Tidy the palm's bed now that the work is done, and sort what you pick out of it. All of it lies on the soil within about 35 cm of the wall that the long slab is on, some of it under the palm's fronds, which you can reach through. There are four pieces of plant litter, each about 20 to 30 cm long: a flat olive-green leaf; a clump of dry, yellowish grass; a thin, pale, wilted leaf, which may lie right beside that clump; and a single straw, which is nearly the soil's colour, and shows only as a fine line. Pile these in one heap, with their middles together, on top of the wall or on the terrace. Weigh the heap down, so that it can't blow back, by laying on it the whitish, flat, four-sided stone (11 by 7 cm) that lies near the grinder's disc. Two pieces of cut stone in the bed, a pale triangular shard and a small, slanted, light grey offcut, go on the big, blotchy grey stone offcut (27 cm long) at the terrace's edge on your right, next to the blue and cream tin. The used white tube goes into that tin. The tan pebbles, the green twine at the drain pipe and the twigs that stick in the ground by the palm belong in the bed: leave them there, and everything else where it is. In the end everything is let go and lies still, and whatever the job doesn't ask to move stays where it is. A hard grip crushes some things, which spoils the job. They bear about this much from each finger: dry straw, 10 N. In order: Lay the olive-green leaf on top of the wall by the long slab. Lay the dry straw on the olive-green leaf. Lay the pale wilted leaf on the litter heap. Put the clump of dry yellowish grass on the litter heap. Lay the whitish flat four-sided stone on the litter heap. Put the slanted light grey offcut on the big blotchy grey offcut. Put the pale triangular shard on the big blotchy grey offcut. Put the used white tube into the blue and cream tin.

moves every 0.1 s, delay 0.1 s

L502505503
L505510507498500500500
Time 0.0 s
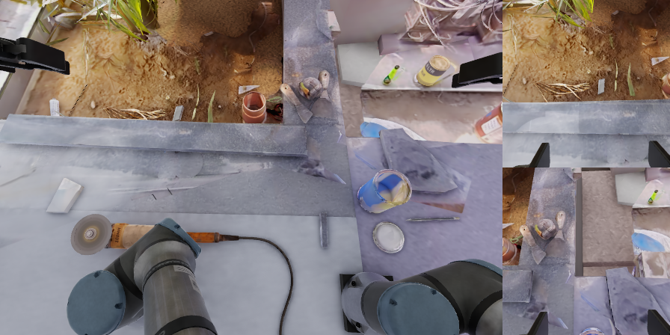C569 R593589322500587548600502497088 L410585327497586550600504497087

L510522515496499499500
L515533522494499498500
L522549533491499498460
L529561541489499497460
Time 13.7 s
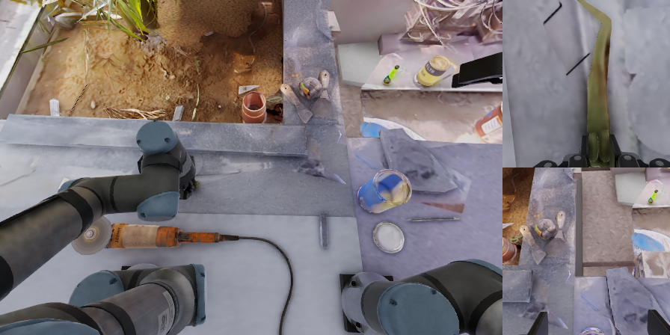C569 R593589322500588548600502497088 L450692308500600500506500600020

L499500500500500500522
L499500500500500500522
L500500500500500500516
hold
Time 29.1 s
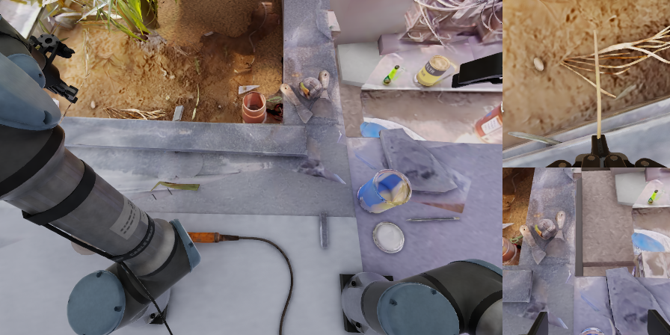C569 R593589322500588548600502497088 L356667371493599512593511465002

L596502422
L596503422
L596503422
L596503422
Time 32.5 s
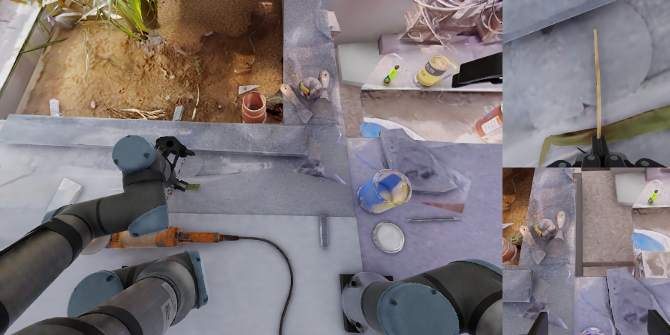C569 R593589322500588548600502497088 L435690309493599511593511465002

L500499500500500500521
L500499500500500500510
hold
hold
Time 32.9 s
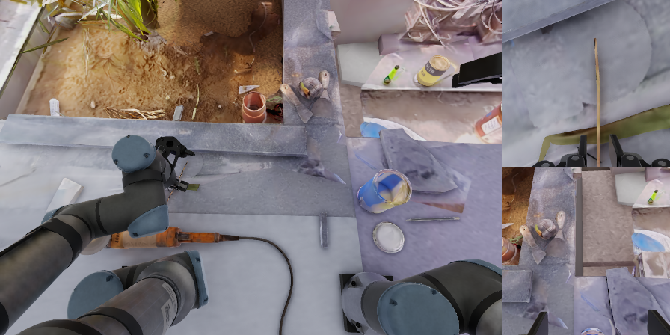C569 R593589322500588548600502497088 L435690309493599511593511465024

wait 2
L500493500
L500486500
L500469504
L500455507
L501445529499498499500
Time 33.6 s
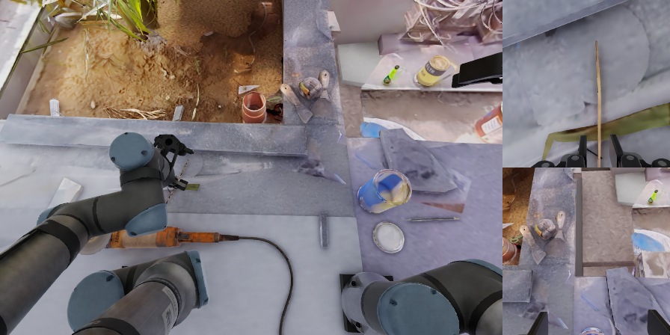C569 R593589322500588548600502497088 L435687309493599511593511465024

L502440549498496498500
L503453575498493497500
L503467594497492496500
L504482608497491495500
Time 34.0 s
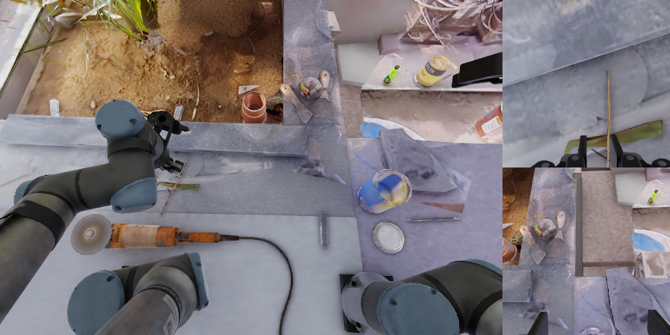C569 R593589322500588548600502497088 L434674320494599510594509468024

L504492616496490495500
L505498620496490495500
L505501622496490495500
L505504622496490495500
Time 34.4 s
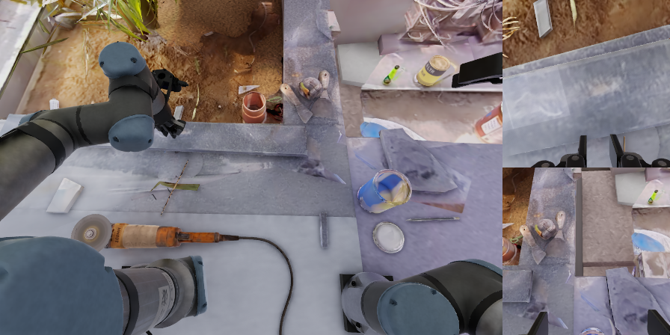C569 R593589322500588548600502497088 L435670347497600507597505475024

L505506622496490495500
L505520614496490495500
L505532606496490495500
L505551585497492496500
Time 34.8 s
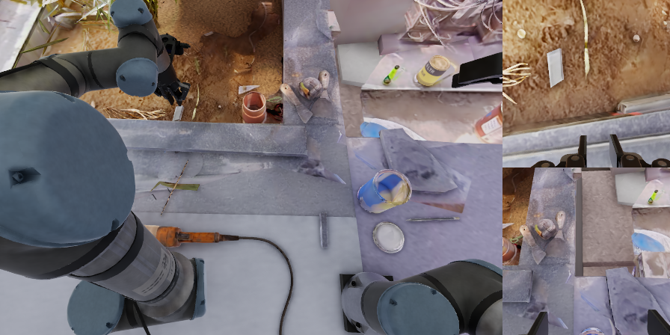C569 R593589322500588548600502497088 L436671376501600504599500483024

L505566566498495498500
L505573544499497499500
L504574527
L504565515
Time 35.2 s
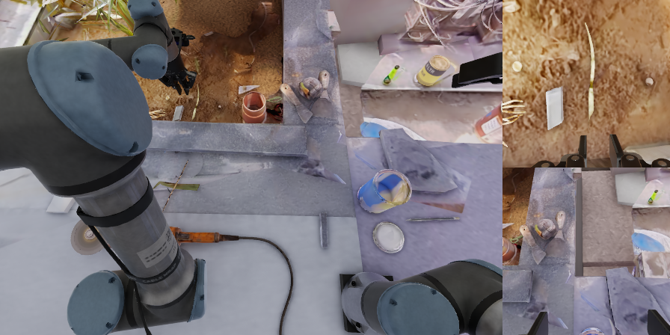C569 R593589322500588548600502497088 L436684394503600502599498488024

L503554507
L503540503
L502530500
L502520499
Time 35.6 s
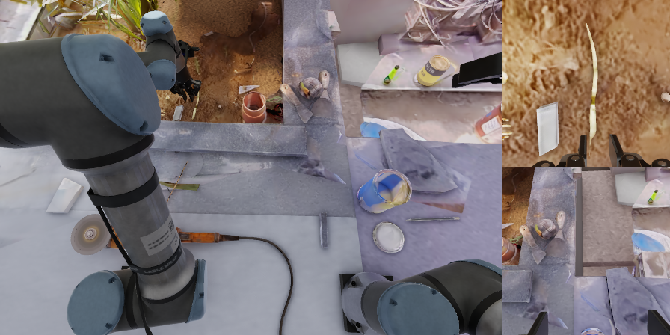C569 R593589322500588548600502497088 L437697397503600502599498489024

L501513499
L501508499
L501506499
L501504499
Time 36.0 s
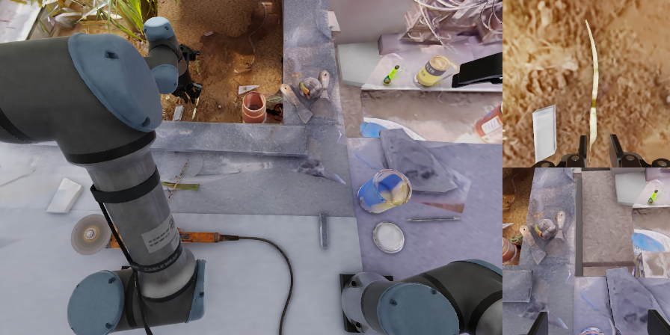C569 R593589322500588548600502497088 L437701397503600502599498489024

L501502499
hold
hold
hold
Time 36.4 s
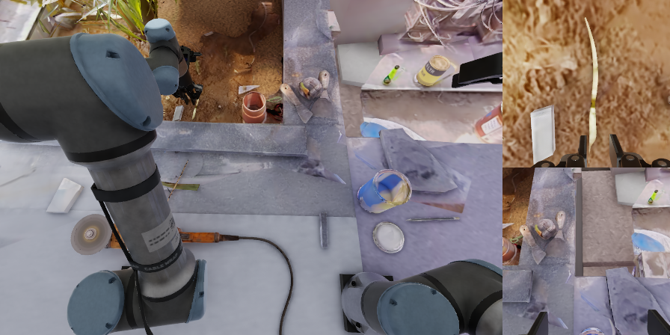C569 R593589322500588548600502497088 L437702396503600502599498489024

hold
L500504501
L499510501501500499500
L499522502503500498500
L498533503504500498500
L498536503503500498500
L498535503
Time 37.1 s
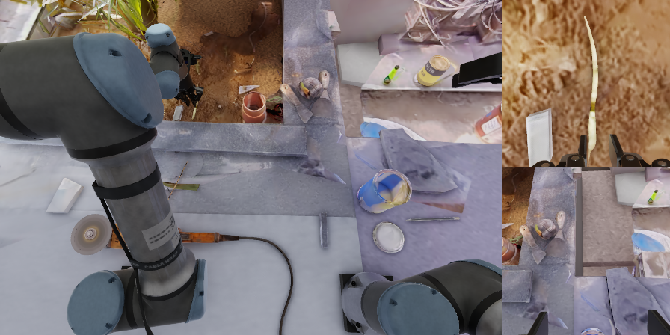C569 R593589322500588548600502497088 L437706397504600504599496489024

L499529503
L499522502
L499516501
L499512501
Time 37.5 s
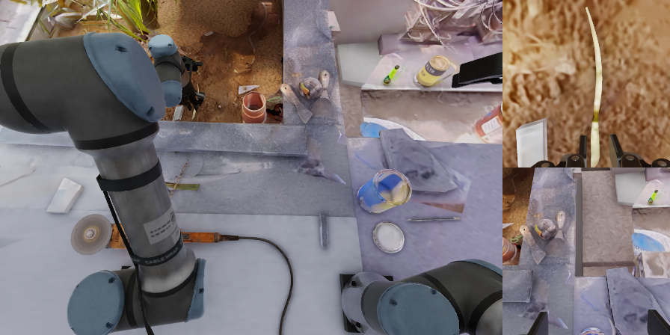C569 R593589322500588548600502497088 L437713397505600505599496489024

L499509501
L499507501
L499506501
L499505501
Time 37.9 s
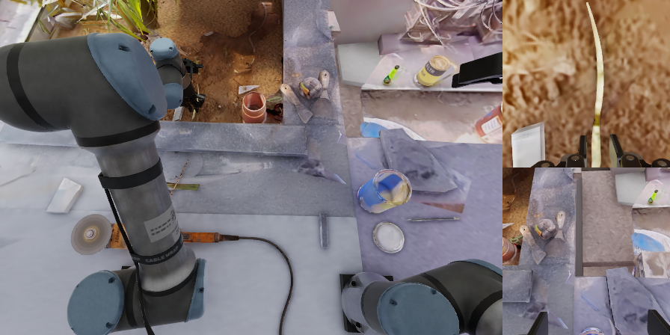C569 R593589322500588548600502497088 L437716397505600505599496489024

L499503501
L499502501
hold
hold
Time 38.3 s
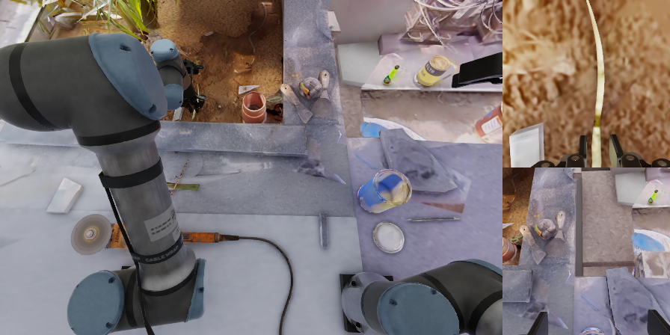C569 R593589322500588548600502497088 L437717398505600505599496489024

hold
hold
hold
hold
L500500500
L500501500
hold
hold
hold
hold
hold
hold
hold
hold
L501501500
hold
hold
hold
hold
hold
hold
hold
hold
hold
L499501500
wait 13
L500499500
L500499500500500500476
L500499500500500500476
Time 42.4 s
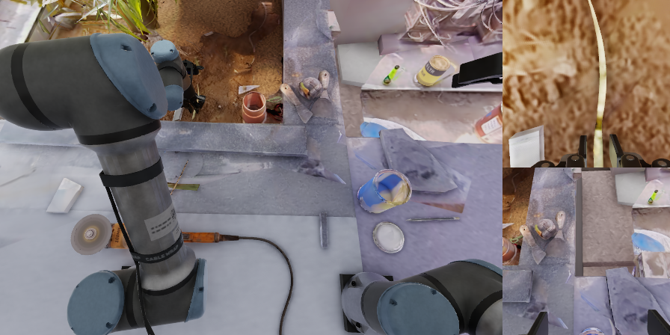C569 R593589322500588548600502497088 L437718398505600505599496489024

L500499500500500500476
hold
L500499500501500500488
L500499500501500500493
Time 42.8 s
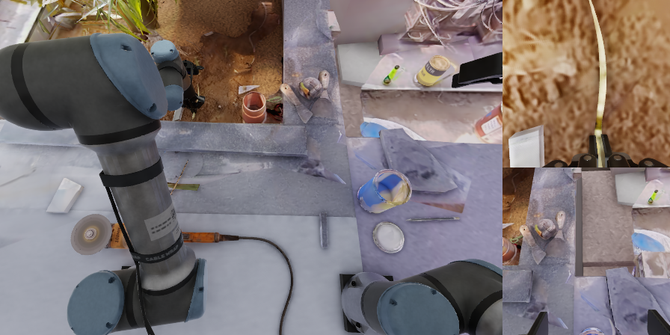C569 R593589322500588548600502497088 L437718398505600505599496489007

L500498500501500500493
L500498501501500500493
hold
hold
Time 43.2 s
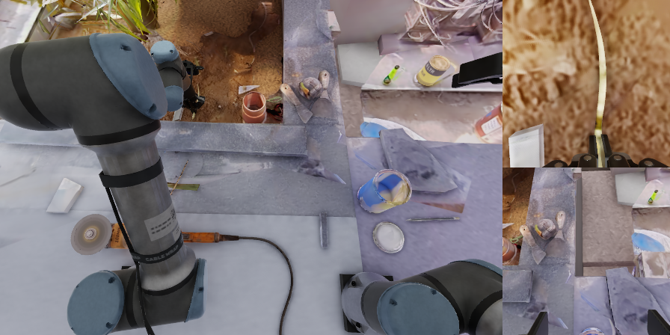C569 R593589322500588548600502497088 L437717397505600505599496489007

hold
hold
hold
L500494500
L500488500
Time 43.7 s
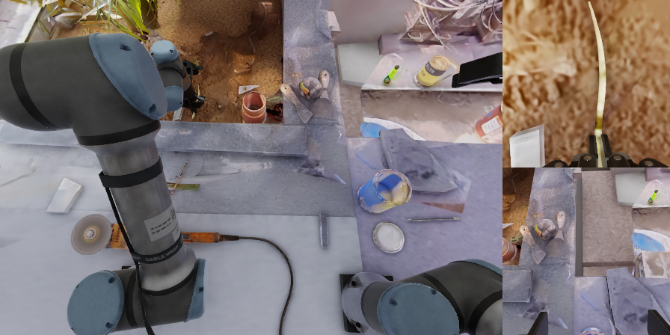C569 R593589322500588548600502497088 L437717398505600506599496489007

L500472500
L500457500
L500436500
L500419500
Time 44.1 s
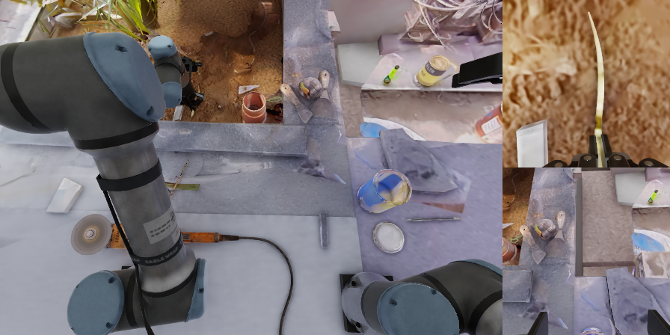C569 R593589322500588548600502497088 L437711398505600506599496489007

L500404499
L500394498
L498392485500501500493
L497393473500503501493
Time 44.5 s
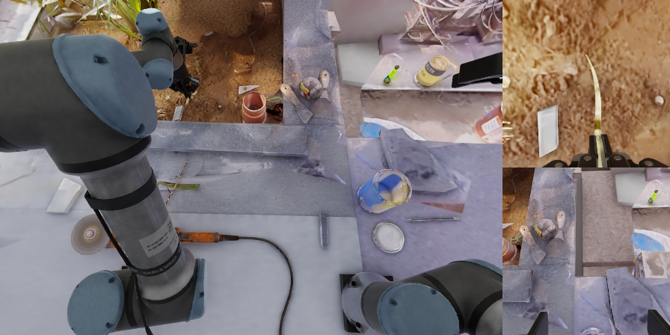C569 R593589322500588548600502497088 L437693398505600506599496489007

L494411453499516501493
L492428438499529502493
L490453419499540503493
L488471405499548503493
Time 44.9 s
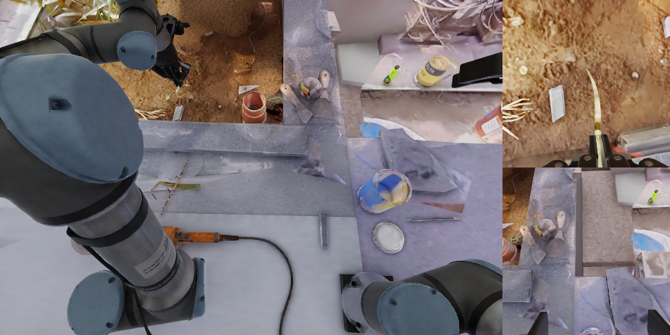C569 R593589322500588548600502497088 L436667388505600505597496477007

L486485395499551503493
L486493388499553503493
L485498385499553503493
L485500383499553503493
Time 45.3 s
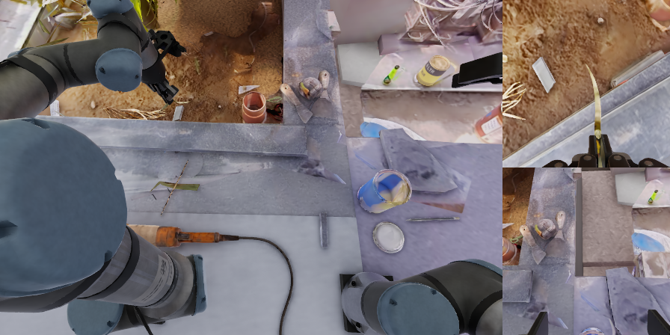C569 R593589322500588548600502497088 L433661364504600503580499440007

L485502383500552503493
L485503382499551503493
L486510387499551503493
L487518392499551503493
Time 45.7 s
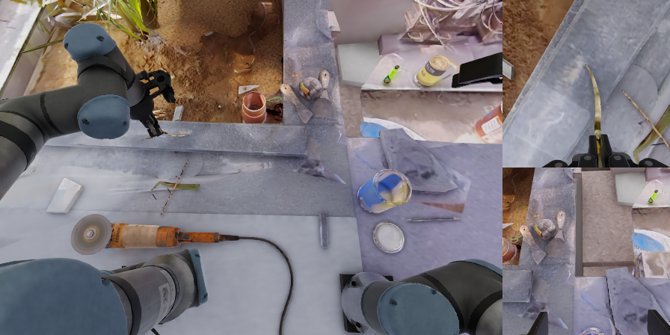C569 R593589322500588548600502497088 L429661336502600501547500412007

L490534411499542502493
L492548428499533501493
L495559452500521501493
L497565471500512501493
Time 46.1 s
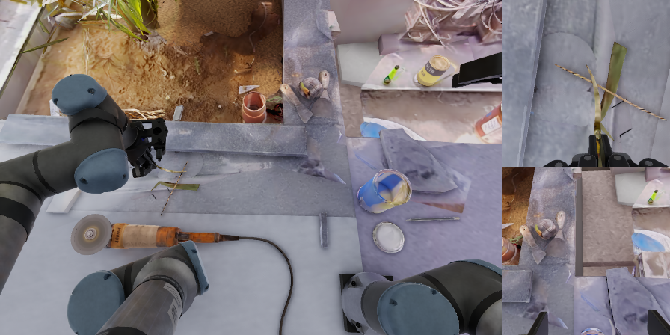C569 R593589322500588548600502497088 L426668313500600500512500401007

L498559484500506500493
L499553492
L500541495
L500532497
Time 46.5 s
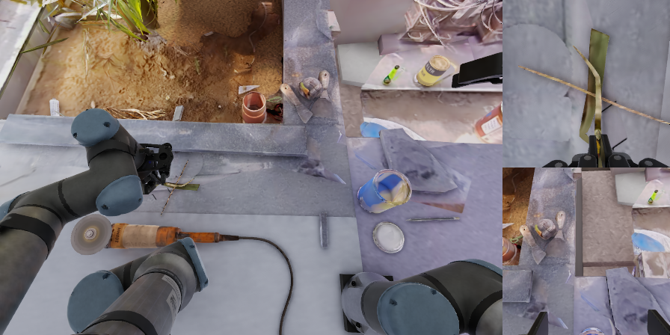C569 R593589322500588548600502497088 L426682308500600501504501400007

L501524498
L500518499
L500512499
L500508499
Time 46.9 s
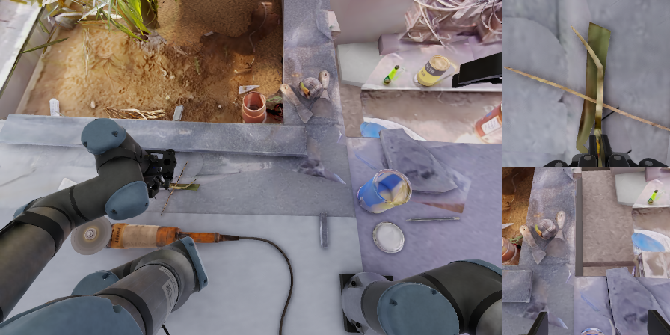C569 R593589322500588548600502497088 L426688308500600501504501400007

L500505499
L500503499
hold
hold
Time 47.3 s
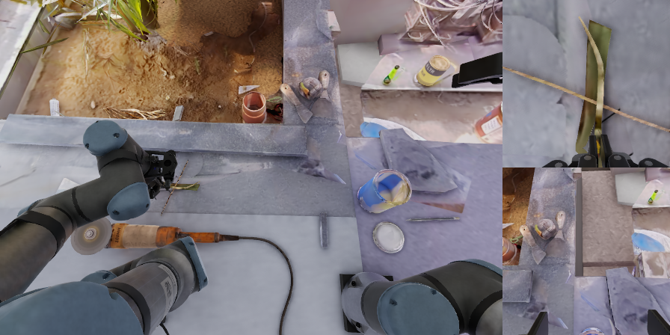C569 R593589322500588548600502497088 L426689308500600501504501400007

hold
hold
hold
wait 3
L500499500500500500518
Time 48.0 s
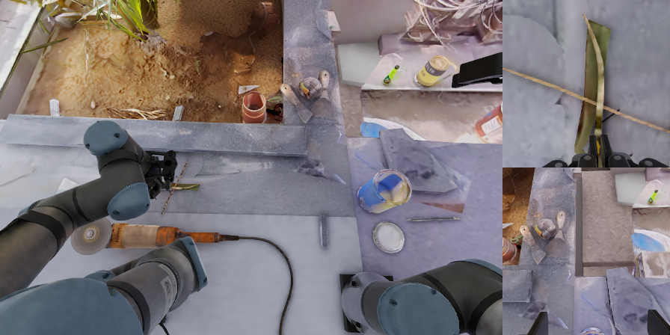C569 R593589322500588548600502497088 L426690308500600500504500400007

L500499500500500500518
L500499500500500500518
L500499501500500501518
L500499501500500501509
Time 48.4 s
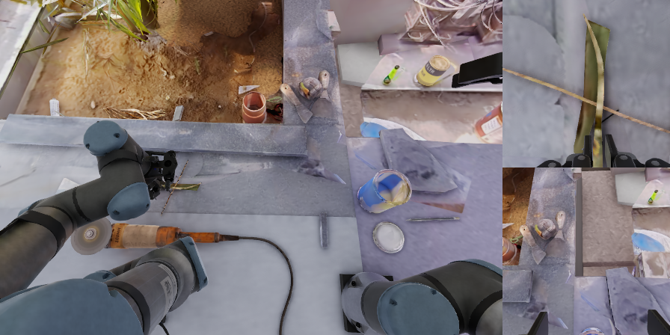C569 R593589322500588548600502497088 L426690308500600500504500400020

hold
hold
hold
hold
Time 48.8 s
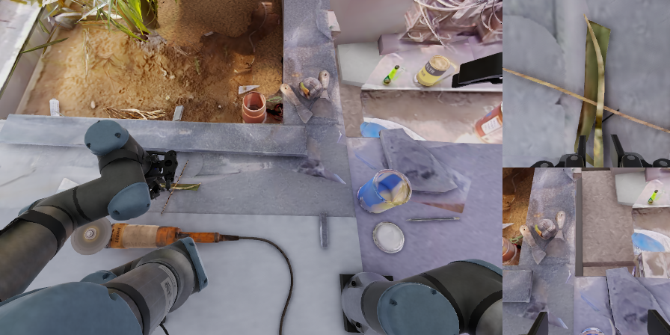C569 R593589322500588548600502497088 L426690308500600500504500400025

L500494500
L500488500
L499472502
L498458504
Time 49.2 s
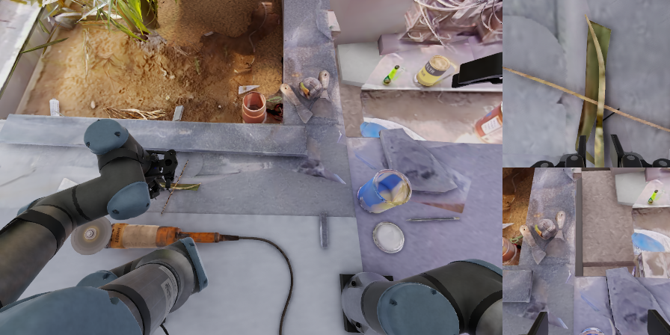C569 R593589322500588548600502497088 L426689308500600500504500400025

L489448521499501499540
L480442537499502498540
L468453559498504498540
L459465576497505497540
